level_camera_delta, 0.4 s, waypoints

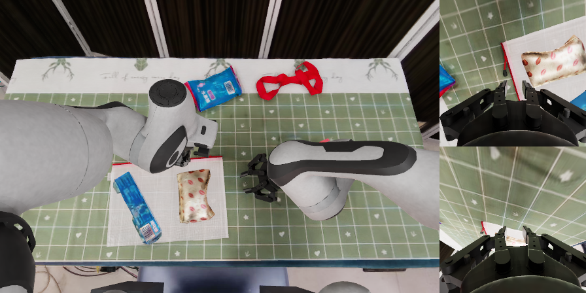R 89 799 211, -61 79 3, 22 20 -96, 34. L -85 775 293, 2 100 1, -22 2 -98, 32. Camera 851, 1 93 37, 100 -1 0

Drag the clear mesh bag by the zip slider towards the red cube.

R516498506486512488501 L516512520498483502495
